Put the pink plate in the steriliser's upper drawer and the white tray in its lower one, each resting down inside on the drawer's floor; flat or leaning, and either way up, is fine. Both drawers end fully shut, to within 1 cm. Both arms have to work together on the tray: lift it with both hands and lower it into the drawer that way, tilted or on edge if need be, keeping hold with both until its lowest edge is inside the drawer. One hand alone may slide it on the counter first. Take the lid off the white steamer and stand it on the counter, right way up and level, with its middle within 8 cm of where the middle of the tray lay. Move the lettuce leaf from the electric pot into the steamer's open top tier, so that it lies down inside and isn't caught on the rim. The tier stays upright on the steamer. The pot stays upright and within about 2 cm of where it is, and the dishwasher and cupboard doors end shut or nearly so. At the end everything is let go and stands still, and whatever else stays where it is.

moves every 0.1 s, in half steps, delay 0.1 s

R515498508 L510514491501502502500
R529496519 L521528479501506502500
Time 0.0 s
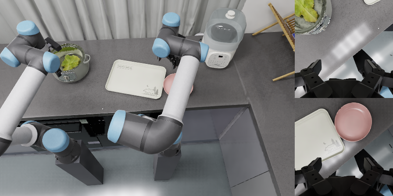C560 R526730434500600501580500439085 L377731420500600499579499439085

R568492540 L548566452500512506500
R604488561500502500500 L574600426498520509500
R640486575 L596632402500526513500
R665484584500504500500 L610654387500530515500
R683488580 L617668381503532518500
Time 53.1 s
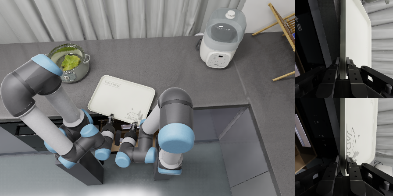C560 R482801378516548586516413546011 L446801391503540591513409540011

R505458503 L499458502
R505460503 L497460503
R502472501 L497472503
R502482501 L495482504
R500490500 L495490504
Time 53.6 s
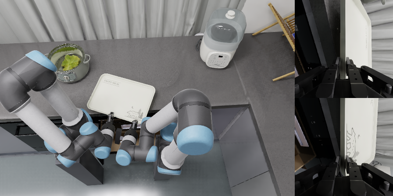C560 R483796378515549586515413547011 L446796391502542591513410541011

R500496500 L495496504
L495498504
L495500504
L495500504
L494500502
R500494500 L498494501498498501490
R502488501496500501490 L502488499496500501490
R503472503492498502490 L502472501490498503490
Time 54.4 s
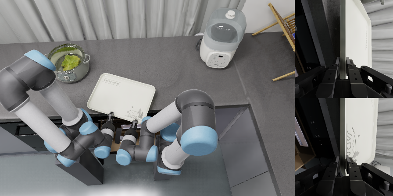C560 R483795378515549586515413547011 L446795391502542591513410541011

R502458508487496504490 L503458503487496504490
R503440511481494506490 L501440504479494506490
R502424514475494508490 L501426504475494508490
R502412514471492509490 L499414502471492507490
R500404515467490510490 L497408503467490508490
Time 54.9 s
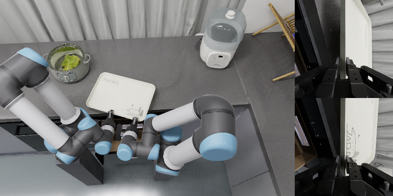C560 R484787379512557581516418555011 L447787391498550587515414549011

R500398513463488509490 L495402497462488507490
R498392513461486510490 L493398496460488506490
R497392509459484508490 L490398488458486506490
R494392508457482509490 L489400485456484505490
R492396502457482509490 L489404478454482506490
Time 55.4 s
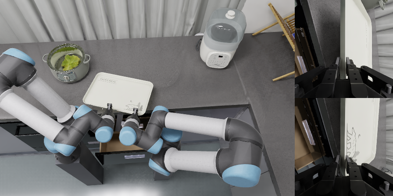C560 R484774381506571570515430570011 L446775391491564576515425564011

R494400500457480509490 L487406472453482504490
R494404493457480509490 L488412468453482504490
R493408490454480508490 L491414463453482504490
R495412485454482508490 L492418459451482504490
R496416480454482508490 L495422456451484504490
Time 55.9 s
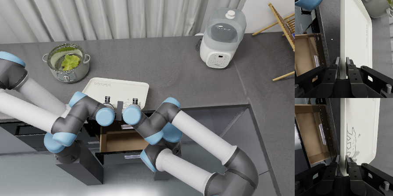C560 R483759381496587549509452587010 L444760386482581556509445583011

R499422475452484508490 L498424451451484504490
R501424470452484508490 L501428448449486503490
R505430467452486506490 L504432444449486503490
R506434465452488506490 L505434442449486503490
R509442462452488506490 L509442441449488505490
